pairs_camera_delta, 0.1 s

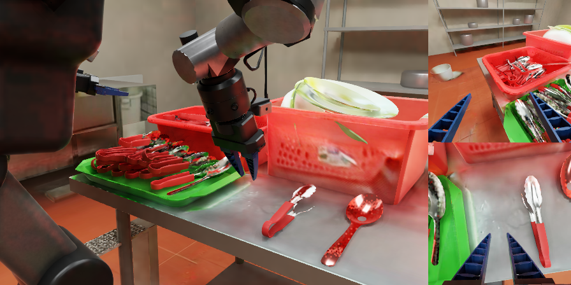R 70 66 809, 28 80 52, 72 18 -67, 29. L -290 -154 1154, 85 13 51, 48 22 -85, 101. Camera 352, 0 -97 -26

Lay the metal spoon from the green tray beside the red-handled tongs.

R: position x=-13 y=-4 z=+10 rotation rx=+1.0 ry=+0.9 rz=+0.2 grip=-1
